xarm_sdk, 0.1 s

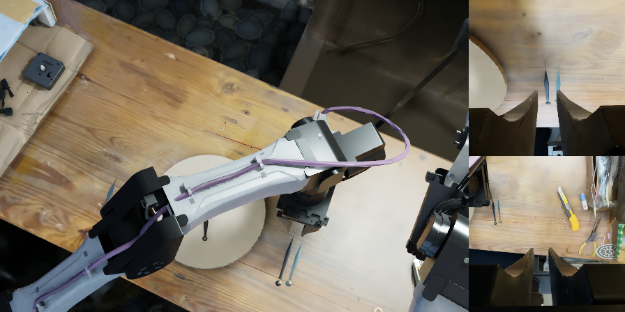R 281 -269 321, 48 1 -88, 1 -100 -1, 16. L 312 -115 52, 2 -3 -100, 0 -100 3, 20. Camera 20 -113 1111, 33 12 -94, 35 -94 0
right.set_servo_cartesian([280.8, -268.9, 321.3, -179.5, -28.7, 0.3])
right.set_gripper_position(155)
left.set_servo_cartesian([312.3, -114.8, 52.0, 178.6, -0.9, 0.2])
left.set_gripper_position(193)

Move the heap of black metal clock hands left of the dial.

right.set_servo_cartesian([280.8, -269.0, 321.1, -179.5, -28.7, 0.4])
right.set_gripper_position(156)
left.set_servo_cartesian([298.6, -78.2, 76.0, 178.0, -1.1, 4.1])
left.set_gripper_position(243)
